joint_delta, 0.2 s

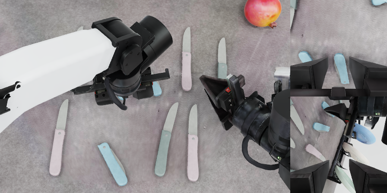R joints 19 71 14 34 -17 76, 295 -140 114, 74 56 -37, 21 33 92, 34. L joints -45 123 92 -53 -9 -55, 318 11 30, 17 3 -99, -18 98 -1, 35. Camera 2 -15 723, 41 -2 -91, -1 -100 2

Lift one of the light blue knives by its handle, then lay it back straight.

R485556485655473538501 L500500500500500500501
